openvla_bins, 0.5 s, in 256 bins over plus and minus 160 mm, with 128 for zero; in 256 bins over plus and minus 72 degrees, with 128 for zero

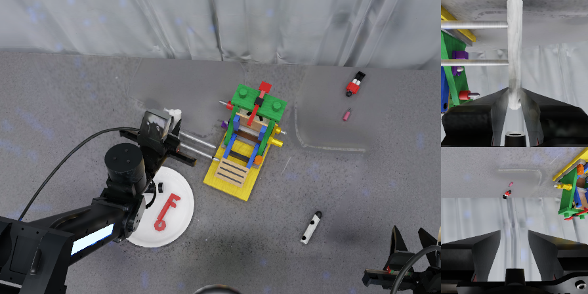R 280 131 474, 8 -58 81, -100 -8 4, 37. L -99 -53 701, 38 -71 60, -91 -39 12, 14. Camera 768, 0 -31 -95

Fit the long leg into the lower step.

128 128 128 128 128 128 115 136 131 127 128 128 128 0
